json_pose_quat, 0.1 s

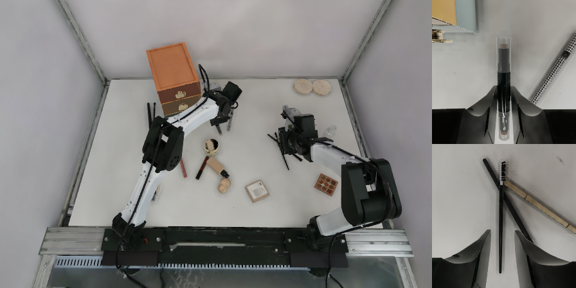R 345 -241 57, 63 16 -76, 25 -97 0, 29. L 474 30 47, 56 18 -81, 32 -95 1, 15. Camera -171 12 940, 51 2 -86, 1 -100 -1
{"right": {"position": [0.345, -0.241, 0.057], "rotation": [0.042, -0.930, -0.119, -0.345], "gripper": 0.029}, "left": {"position": [0.474, 0.030, 0.047], "rotation": [0.047, -0.938, -0.158, -0.305], "gripper": 0.015}}

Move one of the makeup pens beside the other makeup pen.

{"right": {"rotation": [0.042, -0.930, -0.118, -0.345], "gripper": 0.028}, "left": {"position": [0.475, 0.026, 0.050], "rotation": [0.035, -0.938, -0.154, -0.310], "gripper": 0.000}}
